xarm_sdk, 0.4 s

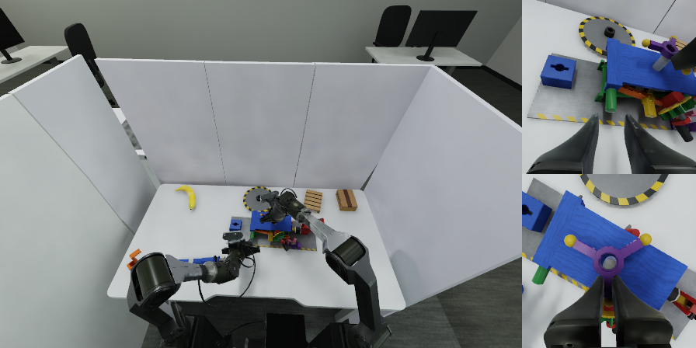R 392 -8 132, 23 15 -96, 49 -87 -2, 8. L 295 99 110, 76 -20 -62, -2 -96 28, 26. Camera -95 19 944, 68 4 -73, 5 -100 0
right.set_servo_cartesian([391.9, -7.8, 132.0, -179.1, -15.9, 28.9])
right.set_gripper_position(71)
left.set_servo_cartesian([295.4, 99.1, 109.9, 155.5, -47.4, 17.4])
left.set_gripper_position(221)

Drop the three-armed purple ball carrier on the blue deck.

right.set_servo_cartesian([386.2, -13.1, 131.2, -179.1, -15.9, 28.8])
right.set_gripper_position(0)
left.set_servo_cartesian([295.6, 99.0, 110.0, 155.5, -47.4, 17.3])
left.set_gripper_position(218)
